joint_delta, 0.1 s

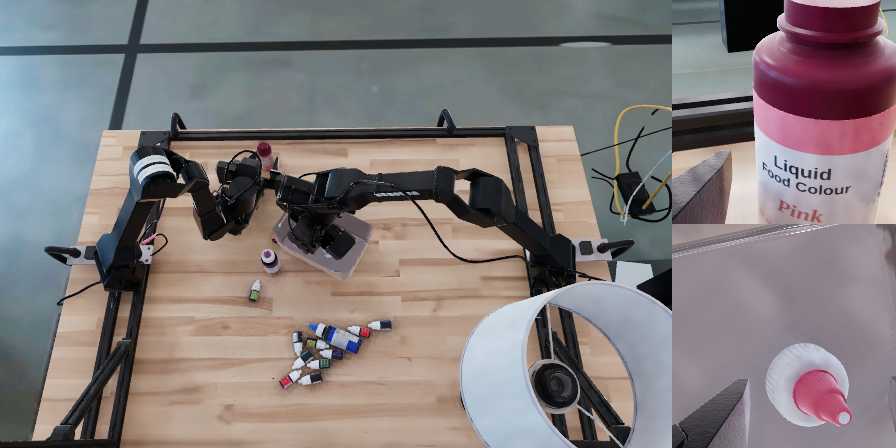R joints -10 136 112 -47 0 -61, 100 63 35, 5 33 -94, 63 72 29, 42. L joints 28 128 32 79 -46 -12, 294 172 34, 95 -25 -20, -26 -97 0, 50. Camera -320 -24 1027, 40 2 -91, 0 -100 -2

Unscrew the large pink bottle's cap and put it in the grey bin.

R500494527466500501501 L500473495482500500501
